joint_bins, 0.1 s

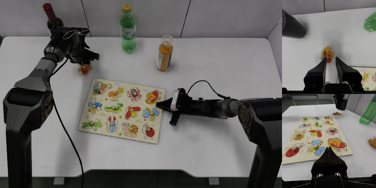R joints 8 130 -53 -78 -54 20, 362 -78 17, 24 85 -46, 96 -27 0, 0. L joints -11 138 -119 -1 62 -2, 531 221 52, 21 -5 -98, -10 -99 3, 26. Camera 9 -3 847, 44 0 -90, 1 -100 1

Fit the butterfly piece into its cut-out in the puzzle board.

128 128 128 128 128 128 0 128 129 128 128 127 129 70
